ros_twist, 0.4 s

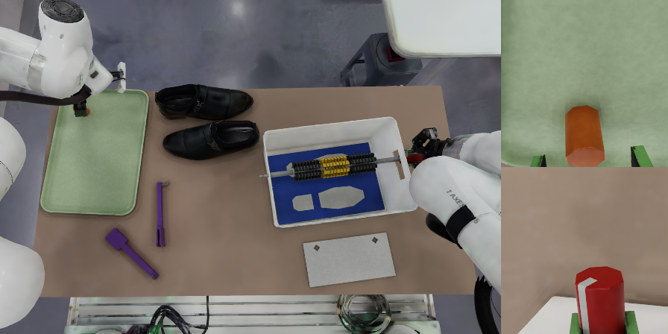R 502 -411 103, 26 7 -96, -96 -10 -27, 29. L 682 476 59, -12 41 -91, -97 -26 1, 56. Camera 305 3 847, 23 -1 -97, -2 -100 0

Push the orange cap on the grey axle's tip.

right_twist: {linear: {x: 0.000, y: 0.000, z: 0.000}, angular: {x: 0.00, y: 0.00, z: 0.00}}
right_gripper: {position: 0.000}
left_twist: {linear: {x: -0.004, y: 0.015, z: -0.035}, angular: {x: 0.00, y: 0.00, z: 0.00}}
left_gripper: {position: 0.056}
